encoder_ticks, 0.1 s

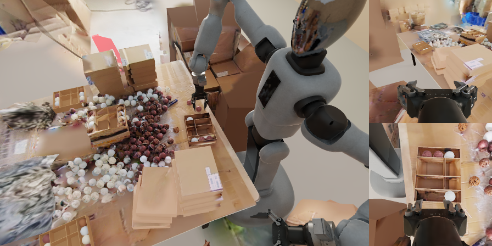R joints 65 38 -150 118 45 -7 -24, 286 -289 89, 0 27 -96, 100 1 0, 58. L joints 143 -53 -114 -122 -52 35 51, 297 462 334, 75 -29 -59, -37 -93 -2, 102. Camera 528 584 1138, -10 -60 -80, -99 17 -1
2792,2480,345,3389,2559,1968,1779,58,3674,1440,752,654,1458,2444,2634,102

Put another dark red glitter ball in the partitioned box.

2865,2428,236,3330,2501,2060,1736,58,3674,1440,752,654,1458,2444,2634,102
